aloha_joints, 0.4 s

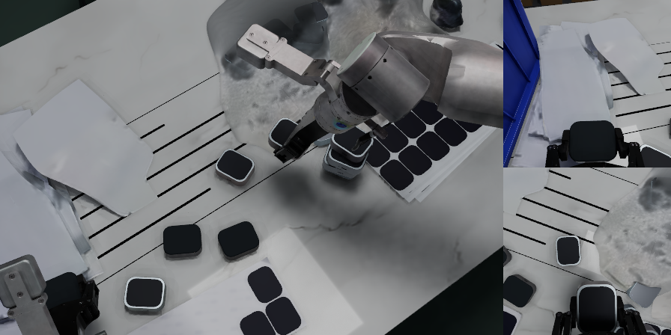R joints 68 52 -77 -99 111 58 -38, 484 -189 119, 35 17 -92, 44 -90 1, 47. L joints 3 40 23 -125 -62 40 47, 442 197 94, 80 -5 -60, -7 -100 0, 58. Camera 155 65 864, 38 -21 -90, -49 -87 0
[0.058, 0.691, 0.399, -2.182, -1.087, 0.693, 0.826, 0.82, 1.194, 0.902, -1.350, -1.729, 1.942, 1.006, -0.666, 0.67]

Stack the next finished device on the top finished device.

[0.058, 0.691, 0.399, -2.182, -1.087, 0.693, 0.826, 0.23, 1.221, 0.775, -1.452, -1.615, 1.881, 0.956, -0.595, 0.02]
